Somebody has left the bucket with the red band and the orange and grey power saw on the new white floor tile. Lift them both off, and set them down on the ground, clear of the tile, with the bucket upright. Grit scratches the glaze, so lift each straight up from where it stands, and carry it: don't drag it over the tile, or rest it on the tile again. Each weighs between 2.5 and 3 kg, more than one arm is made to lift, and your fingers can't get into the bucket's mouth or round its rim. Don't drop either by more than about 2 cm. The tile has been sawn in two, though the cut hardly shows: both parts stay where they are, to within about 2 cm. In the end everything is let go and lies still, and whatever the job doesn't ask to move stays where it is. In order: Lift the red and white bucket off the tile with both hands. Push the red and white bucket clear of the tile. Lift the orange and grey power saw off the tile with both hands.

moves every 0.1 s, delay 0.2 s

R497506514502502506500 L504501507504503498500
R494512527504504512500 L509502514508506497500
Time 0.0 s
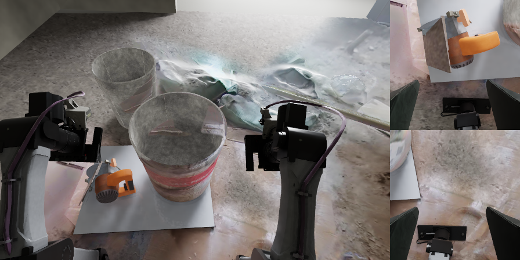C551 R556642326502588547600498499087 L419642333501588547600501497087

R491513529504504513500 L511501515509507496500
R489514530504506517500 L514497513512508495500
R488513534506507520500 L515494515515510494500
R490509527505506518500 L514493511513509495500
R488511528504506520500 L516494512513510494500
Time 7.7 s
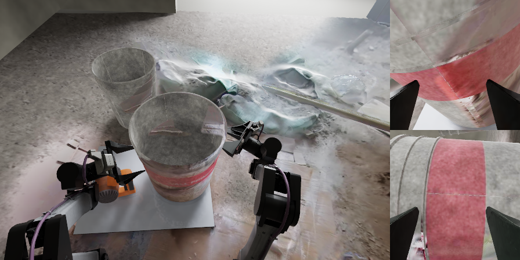C551 R529658370418492557490600500087 L457657342594494534534534413087

R497488499505501499500 L500486507506498500500
R496488499504501499500 L500487507506498500500
R496488500504501499500 L500488507505498500500
R496488500504501499500 L500488507505498500500
R496488499505501499500 L500488507505498500500
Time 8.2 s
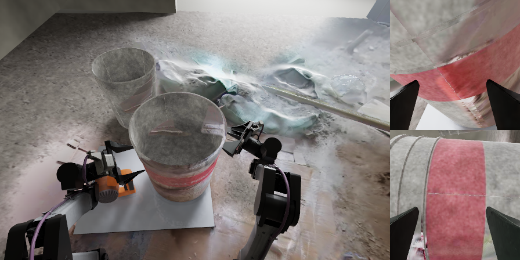C551 R529659370418492557490600500087 L457656342594494535535536413087

R496488499505501499500 L500488507505498500500
R497488499504501499500 L500488507505498500500
R496488500504501499500 L500488507505499500500
R496488499504501499500 L500490505505499500500
R496488499504501499500 L500492503503500501500
R497488499505501499500 L500495502
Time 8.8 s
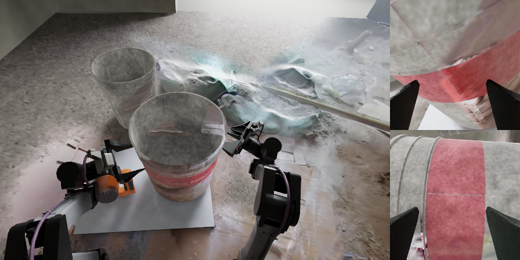C551 R529659370418492557490600500087 L456655343593492536536537414087

R496488499505501499500 L501495502
R496488499504501499500 L501496501503500501500
R496488500504501499500 L501496501503500501500
R496488499504501499500 L501496500503500501500
R496487499504501499500 L501496500503500501500
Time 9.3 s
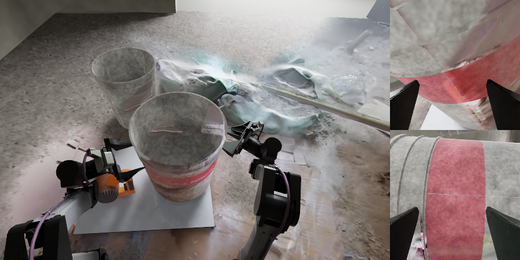C551 R529659370418492557490600500087 L456654343593493536536537414087

R497487499504501499500 L501496500503500501500
R496487499505501499500 L501496500503500500500
R496487499505501499500 L501496501
R496487499505501499500 L501497501
R496487499505501499500
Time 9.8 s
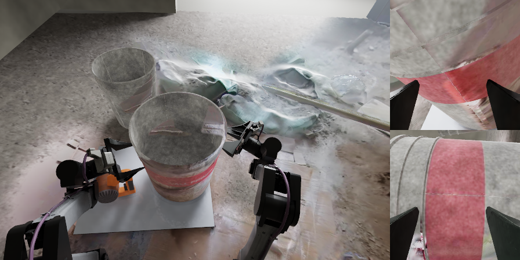C551 R529659370418492557490600500087 L456654343593493536536539415087

R496487499505501499500
R496487499505501499500
R496487499505501499500
R497488499504501499500
R499490499504501499500
R499494500
R499497500
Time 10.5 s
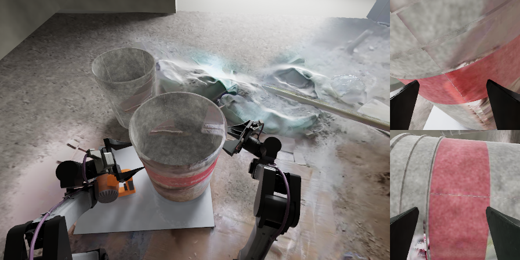C551 R528656370419491557491600503087 L456654343593493536536539415087

R499497500
R499497500
R499497500
R499497500
R499497500
R499497500
R499497500
R498498500 L502499502
R496498499 L503499502
R495498499 L504499503
R494499498 L505499503
R495500498 L505498503
R495500498 L505498503
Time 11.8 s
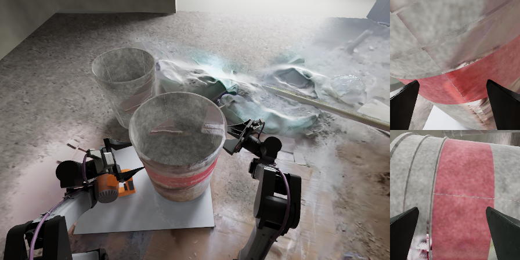C551 R528656370419490558492600506087 L456654343593493536536539415087

R495500498 L505498503
R495500498 L505498503
R495500498 L505498503
R495500498 L505498503
R495500498 L505498503
R495500498 L505498503
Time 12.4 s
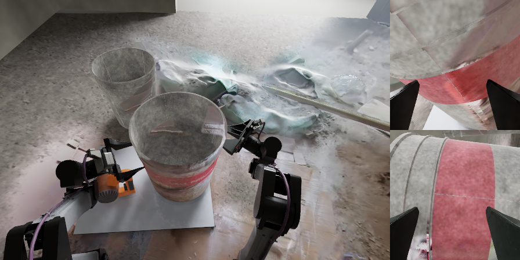C551 R528656370420490559492600506087 L456654343593493536536539415087

R495500498 L505498503
R495500498 L505498503
R495500498 L505498503
R495500498 L505498503
R496500498 L505498503
R496500498 L505498503
R490500493499494499500 L505497500502502500500
R485500488500490498500 L505496498502503500500
R473498478501483497500 L510492497504504500500
R462495469502477495500 L515488496506505501500
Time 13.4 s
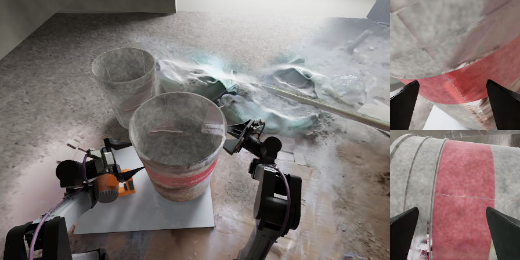C551 R528656370420490559492600505087 L456654343593493536536539415087

R453493461502471494500 L519482494509506501500
R444490452502466492500 L522476493512507501500
R442488449503464491500 L523473494513506501500
R439485446504463491500 L524469493514506501500
R440483446504463491500 L524467494516506501500
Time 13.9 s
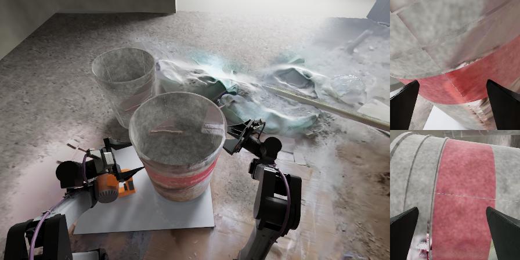C551 R528655370420490559492599507087 L456654343593492536536539415087

R440482447505463491500 L523465494516505501500
R440479447505464491500 L523463495517505501500
R440477447505464491500 L523460495519504501500
R440475448506465491500 L523457495520504501500
R441472448507465491500 L522454496521503501500
R441468448508465491500 L522450496522503501500
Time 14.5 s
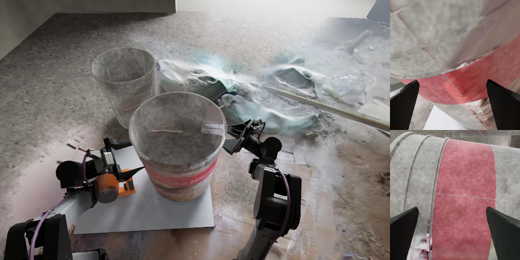C551 R528655370420490559492599507087 L456654344593492536536539415087

R441464447508465491500 L522447496523503501500
R442460447508466491500 L523442495523503500500
R442455446509466490500 L524439495522503500500
R445450445510466490500 L527438495521503499500
R448445442513467489500 L528438496520503498500
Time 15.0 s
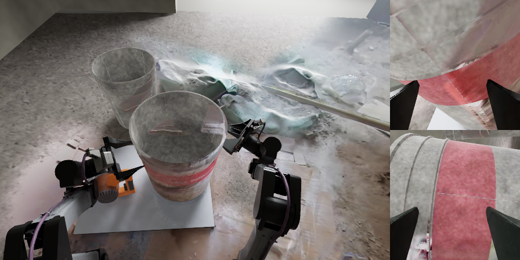C551 R528655371421490561491599504087 L457651344593492535536541416088

R453442441515467488500 L532439498520504497500
R456440439515468487500 L536440499519505497500
R460440438515469487500 L540440500518505496500
R461441437516469486500 L543441499519506495500
R463441436516469486500 L545441498520506494500
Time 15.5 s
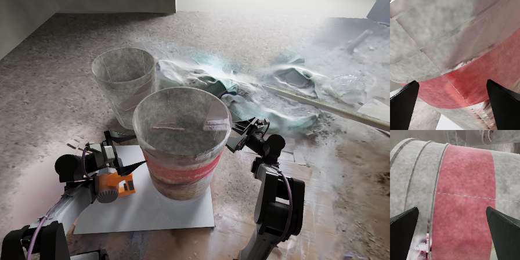C551 R533651372426491567489599501087 L461644345594490533534541416088

R464442436515470485500 L548442499519507494500
R465444436515470484500 L551443499518508493500
R465445435515470484500 L553445498517508492500
R466447435515470483500 L556448497517509492500
R466449435514471483500 L558449495516509491500
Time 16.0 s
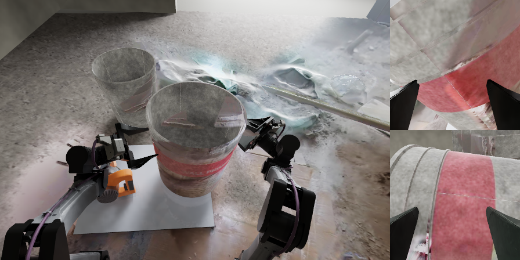C551 R545645371436491576488599502087 L472637347595484526530544416088

R465452434514471482500 L559451493516509491500
R463455435513471482500 L559453491516510491500
R461459436511470482500 L560456489516510491500
R460464437509470482500 L561458487516511491500
R459469439508470482500 L562459484515511490500
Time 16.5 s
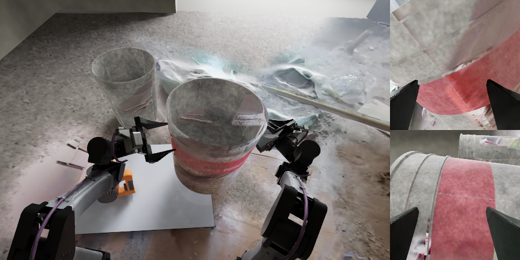C551 R562642369450490586489599505087 L487634350596479517525544414088

R457471440507470482500 L563460482515511490500
R455473442506469482500 L563460479515511490500
R454474444506468482500 L562460477516511490500
R452474446506467481500 L562461475516511490500
R451477448505467481500 L562462473517511489500
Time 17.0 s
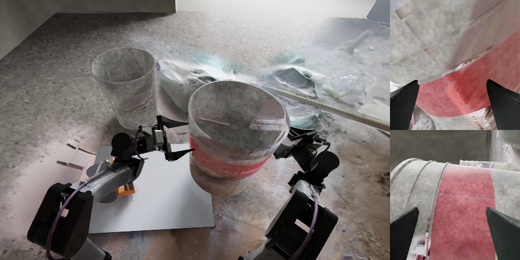C551 R580645364467492594488599505087 L504636351597476509519543412088

R449482451503466482500 L562463470516511489500
R448486453503465482500 L562464468516511489500
R446490456502464483500 L562465466516511489500
R446496460499463485500 L562465463516511489500
R500500500500500500500 L500500500500500500500
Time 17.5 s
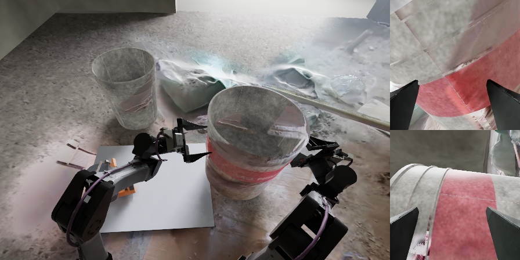C551 R594645356480488597498599512087 L516643352597476503514542410088

R500500500500500500500 L500500500500500500500
R473491501502489492500 L484509504498500503500
R480495499500491496500 L494505502
R483496497500491497500 L496504500
R483496497500491497500 L496504500
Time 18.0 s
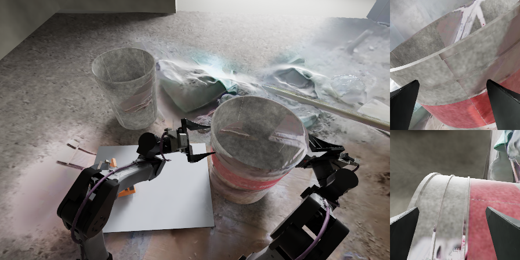C551 R599646358492489599494599511087 L519641352596474501513545412088

R483496497500491497500 L496504501
R487500496500490497500 L492509500
R491503496499489497500 L487514500498500501500
R491513495498486497500 L487528501496500503500
R490521494498483497500 L489542501492501505500
R490524493497483497500 L490544503492502505500
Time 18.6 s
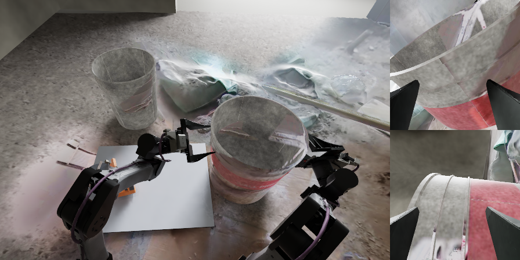C551 R599646358492488599494599511087 L518640351596472500514547413088

R488529492495482498500 L493545505491502505500
R487532492494483498500 L494546505490501506500
R486534492494482498500 L495542504491501506500
R486533492494483498500 L495536503492501505500
R484533493493484498500 L497533503493501504500
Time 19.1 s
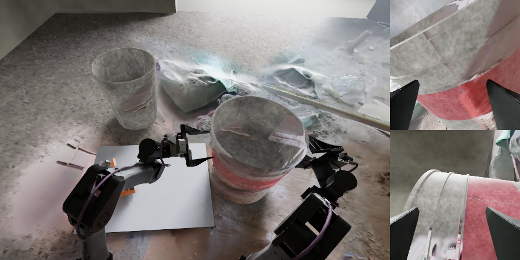C551 R598648358487486598494599513087 L518649351597474500512544411088

R481531493493484498500 L498531502494501504500
R480531493493484499500 L499529502494501504500
R478531493493484499500 L500526502494501504500
R475531493493484499500 L501523503495500503500
R474531493493484499500 L502521502495500503500
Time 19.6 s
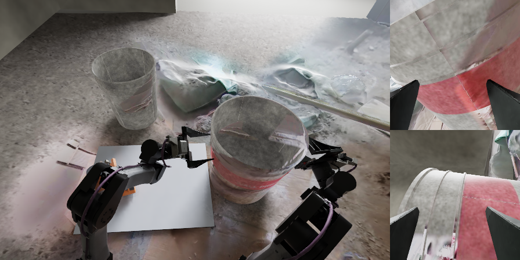C551 R598649358486486598494599513087 L519652352597475501512542410088

R473531493493484499500 L502520503496500503500
R473529493494484498500 L500518504496500503500
R474527493494484498500 L499518504496500503500
R474527493494483499500 L499518504496500503500
R474526493494483498500 L499518504496500502500
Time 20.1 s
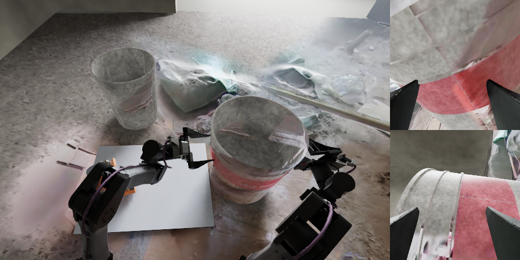C551 R598650357487486598494599513087 L520653352597476501511542410088

R474527493494483499500 L499518503496500502500
R474526493494483498500 L499518503496500502500
R474526493493483499500 L499518504496500503500
R474526493493483498500 L499518503496500503500
R473526493494483498500 L499517503496500502500
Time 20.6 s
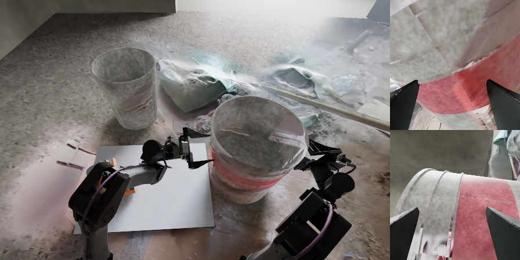C551 R598650357487486598494599513087 L520653352597476501511542410088

R473525493494483498500 L499517503495500502500
R474525493494483499500 L499517503495500503500
R474525493494483498500 L499517503496500503500
R474525493494483498500 L499517503496500502500
R474525493494483498500 L499516503496500502500
R500500500500500500500 L500500500500500500500
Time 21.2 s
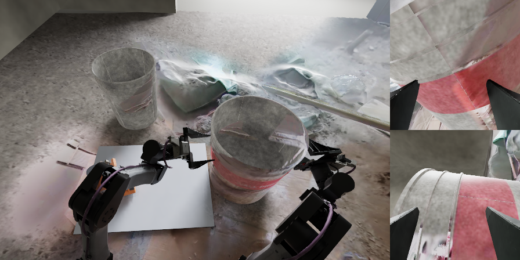C551 R598650357487487598494599513087 L520653352597476501511542410088

hold
hold
R499502498
R498502497
R498502497
R512499497 L489505497498499500500
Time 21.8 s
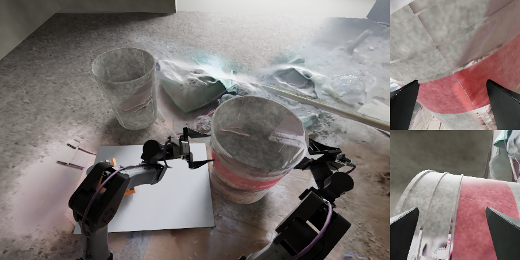C551 R598650358488486598494599513087 L520653352597476501511542410088

R526497497 L479510494496498501500
R529482500501499494500 L475518491492495502500
R531472503503502491500 L476522489489494503500
R531471503504505488500 L477520491489492502500
R529467503505507485500 L482523492487491502500
R526462503505508482500 L486528493485490503500
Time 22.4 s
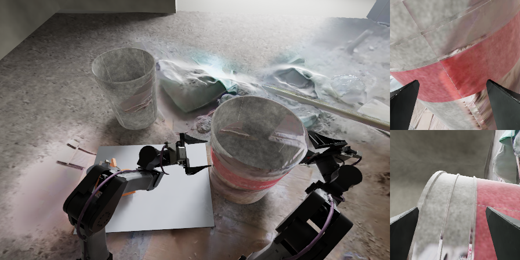C551 R600641361483485597499599515087 L516658347597478505514537408088

R522463501506508482500 L489528493486490503500
R516456501507508479500 L495529492487490502500
R513454502508508479500 L500531489486489502500
R512460502507507481500 L500529491488491503500
R507461504507507480500 L503531494487490503500
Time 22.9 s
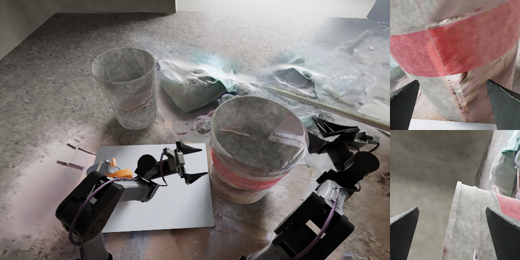C551 R603628363483485597515597518087 L515668344596483520523521405088

R504461506506506480500 L506532495487488503500
R505467505507506482500 L505530495488490503500
R501465505508506481500 L506535499486490504500
R497466506506505481500 L507539503485490504500
R501472505506506484500 L506537502486492504500
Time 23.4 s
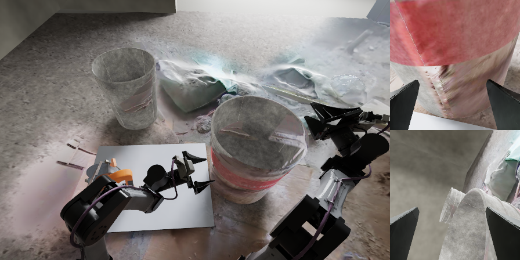C551 R597616367478484596532592523087 L520674341594487531533512406088

R498471504507505482500 L505531504489493503500
R498474504506505483500 L504523507491494502500
R498476505506504484500 L505520507492496502500
R504481503506505487500 L503515505494497501500
R507484501505505488500 L501512504496499501500
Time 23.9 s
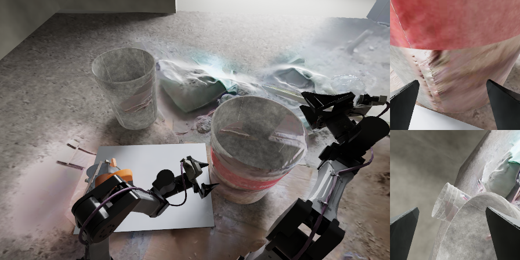C551 R588608370472485595545585527087 L524683341592495540540503408088

R508487502504505490500 L501512503496500501500
R506487502504505490500 L501511503497500501500
R506487502505505491500 L501511502497500501500
R509486501505505492500 L500512501497500501500
R511487501504505493500 L500511501497500501500
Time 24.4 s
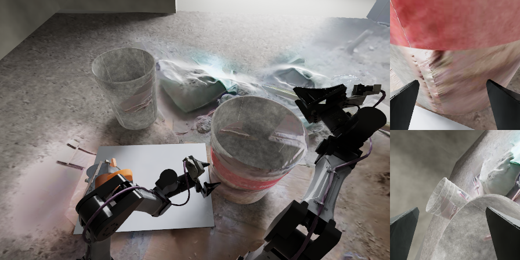C551 R583605372468486594552580529087 L525683342591495541541502409088

R511488501504505493500 L500511501497501501500
R510489501504505493500 L500510501497501501500
R511489501504505494500 L500510501497501501500
R514489500503506495500 L500510501497501501500
R517490500503506496500 L499510501497501501500
